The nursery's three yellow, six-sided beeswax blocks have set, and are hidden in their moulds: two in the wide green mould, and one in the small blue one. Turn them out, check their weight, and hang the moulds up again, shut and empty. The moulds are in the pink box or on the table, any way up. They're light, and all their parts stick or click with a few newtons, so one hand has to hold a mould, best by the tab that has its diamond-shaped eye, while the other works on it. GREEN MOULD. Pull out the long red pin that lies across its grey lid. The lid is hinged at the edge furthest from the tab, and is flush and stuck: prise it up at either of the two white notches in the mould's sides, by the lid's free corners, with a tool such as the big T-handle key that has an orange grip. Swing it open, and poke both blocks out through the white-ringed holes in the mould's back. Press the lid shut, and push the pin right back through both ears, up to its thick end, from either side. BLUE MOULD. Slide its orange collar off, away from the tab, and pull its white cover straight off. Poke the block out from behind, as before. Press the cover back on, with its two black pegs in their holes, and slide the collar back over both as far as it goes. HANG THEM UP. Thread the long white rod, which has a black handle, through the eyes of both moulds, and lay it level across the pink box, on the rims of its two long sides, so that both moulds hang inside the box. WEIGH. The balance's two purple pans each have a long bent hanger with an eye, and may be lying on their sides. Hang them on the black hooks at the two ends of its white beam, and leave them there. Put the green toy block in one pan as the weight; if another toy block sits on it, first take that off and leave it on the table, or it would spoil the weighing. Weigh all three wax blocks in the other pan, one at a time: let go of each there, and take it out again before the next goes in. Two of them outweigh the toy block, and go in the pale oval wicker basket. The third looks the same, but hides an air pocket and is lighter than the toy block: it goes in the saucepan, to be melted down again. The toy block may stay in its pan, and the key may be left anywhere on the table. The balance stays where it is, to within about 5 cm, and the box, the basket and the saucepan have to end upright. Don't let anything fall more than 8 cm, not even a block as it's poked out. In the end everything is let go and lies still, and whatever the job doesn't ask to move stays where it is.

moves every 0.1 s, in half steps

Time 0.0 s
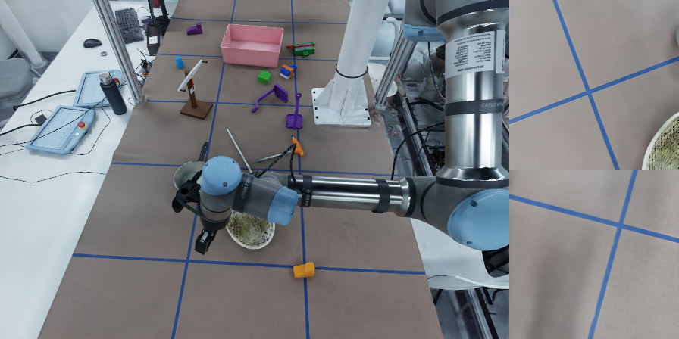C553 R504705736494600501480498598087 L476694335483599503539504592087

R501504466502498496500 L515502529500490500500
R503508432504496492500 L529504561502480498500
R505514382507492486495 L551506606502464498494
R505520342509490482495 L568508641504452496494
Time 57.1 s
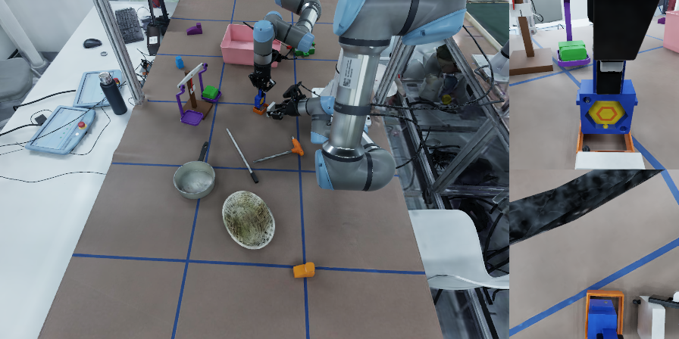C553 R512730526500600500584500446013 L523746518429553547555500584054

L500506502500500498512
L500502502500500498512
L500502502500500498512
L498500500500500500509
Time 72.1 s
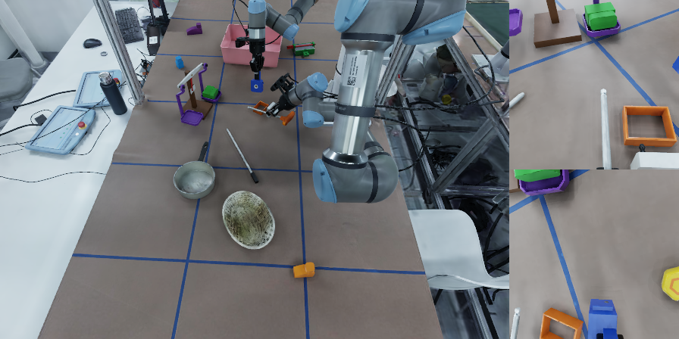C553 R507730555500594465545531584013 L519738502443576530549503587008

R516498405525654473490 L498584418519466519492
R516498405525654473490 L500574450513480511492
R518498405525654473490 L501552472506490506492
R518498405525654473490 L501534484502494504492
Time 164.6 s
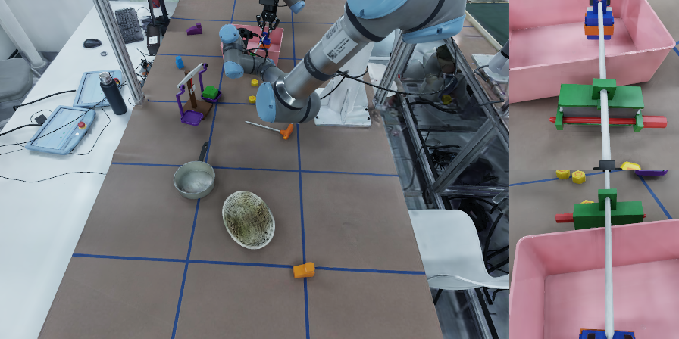C553 R517727646482583448405499532029 L493724574518583553595500468015

R491500470
R489500470
R486500461
R484500453
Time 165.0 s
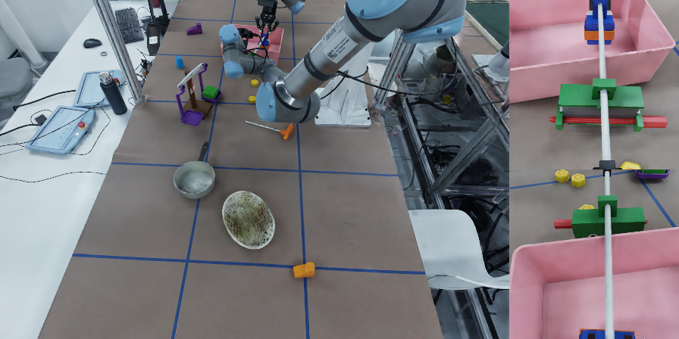C553 R516727642482583448405499532029 L493724574518583553595500468015

R479500439
R475500427
R473498421
R472498417
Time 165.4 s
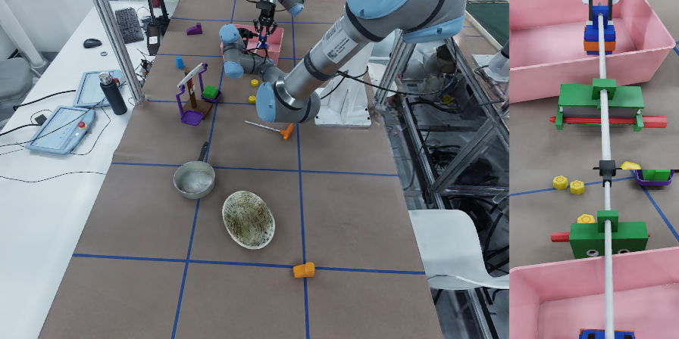C553 R513727634482583448405499532029 L493724574518583553595500468015

R479498435
R486500457
R491500474
R495500488
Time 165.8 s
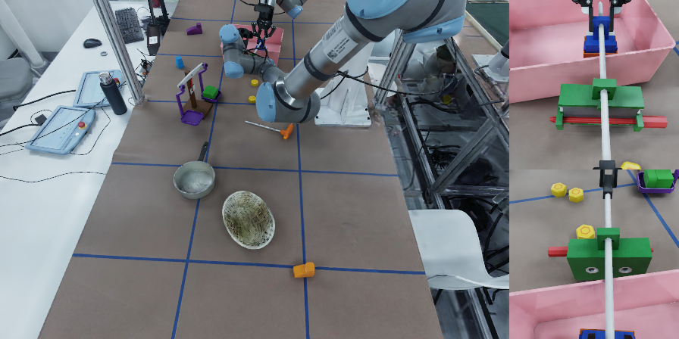C553 R511727628482583448405499532029 L493724574518583553595500468015

R498500496
hold
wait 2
R500474502 L500474500
R500448500 L500448500
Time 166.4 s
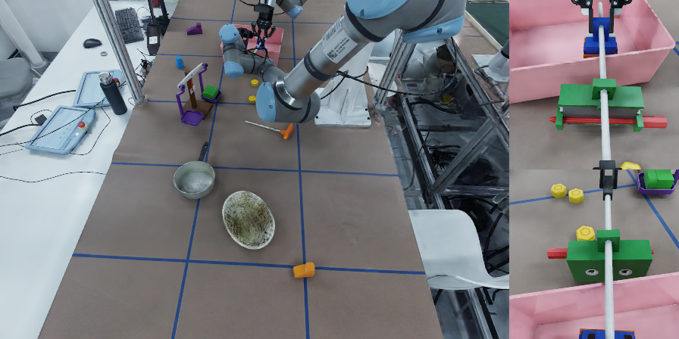C553 R511726627482583448405499532029 L493723575518583553595500468015

R500420502 L500422500
R500402502 L498402498
R500392502 L498392498
R500386502 L498386498
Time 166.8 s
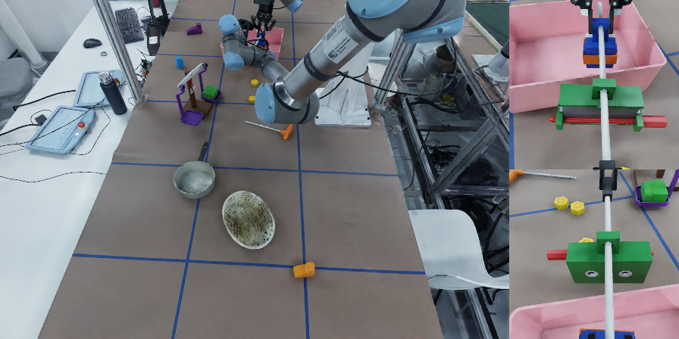C553 R511716627482583448405499532029 L493713575518583553595500468015

R500384504 L498384498
R500384506498498500490 L498382500
R498400536498494500490 L503398526500494500490
R495416564498490500490 L508414554498490500490
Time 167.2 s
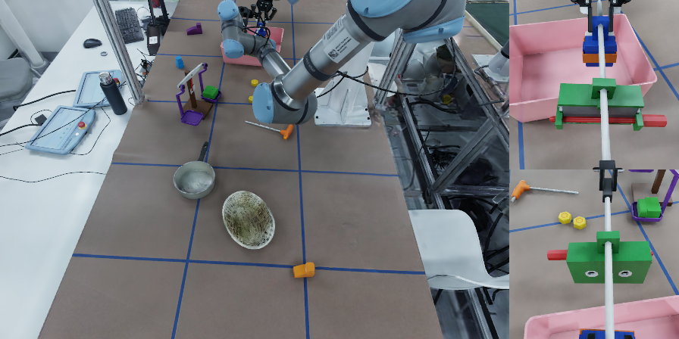C553 R511702628483583447405500531029 L493700575518583553595499469015

R490442603500484502490 L516438591500484500490
R486464633500480502490 L521458621500480500490
R485482653500478502490 L528476643500476500490
R483492665498476500490 L529488653500474500490
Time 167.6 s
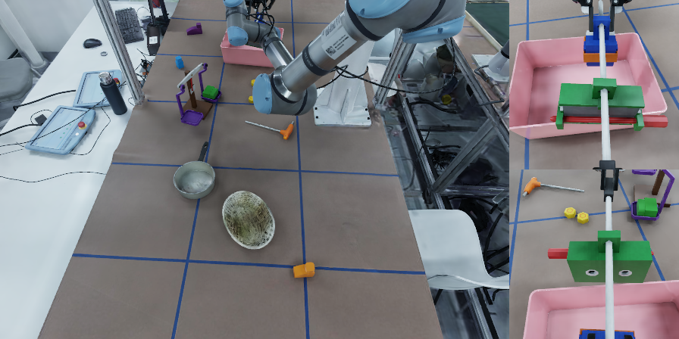C553 R509697639486583446403499524029 L495694586515583554597499475015

R484518647498478500490 L526514637500478500490
R487540625498480500490 L523536619500480502490
R492566584498486500490 L516562581500486502490
R494584552500492500490 L510580550500492500490
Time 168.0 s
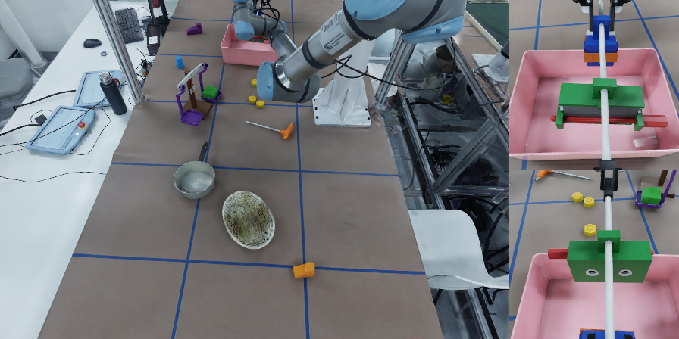C553 R507701657491582444401499515029 L498698602509583555599500484015

R497596528 L507592526
R499604512 L505600512
R498608504 L502604504
R500608500 L502604502
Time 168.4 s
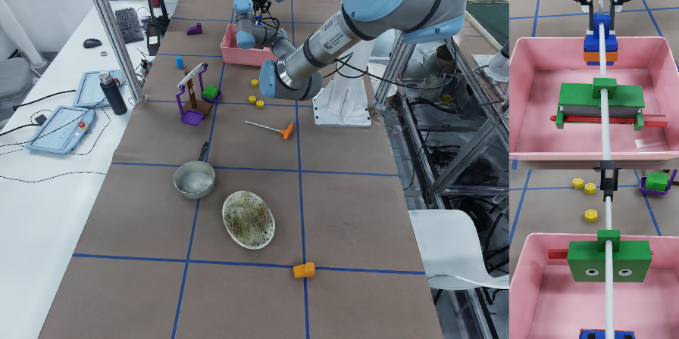C553 R507713659491583444401499514029 L498710604508583555599500486015

R500596500 L502592502
R500584500 L502580502
R500568500 L502562502
R500556500 L502550502
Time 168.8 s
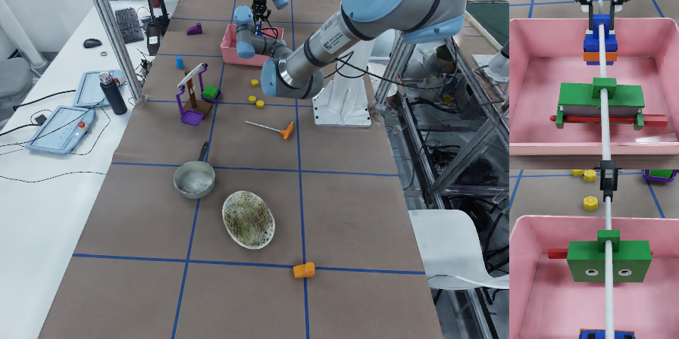C553 R507723659491583444401499514029 L498721604508583555599499486015

R500538502 L502532504
R500524502 L502520504
R500514502 L502508504
R500508502 L502502504
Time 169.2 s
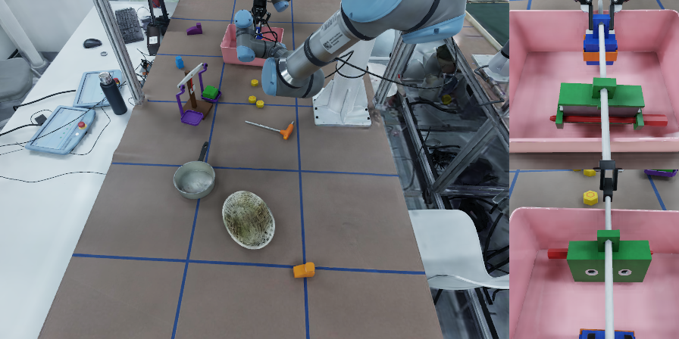C553 R507727659491583444401499514029 L498724604508583555599500486015

R500504502 L502500504
L502498504
L502498504
hold
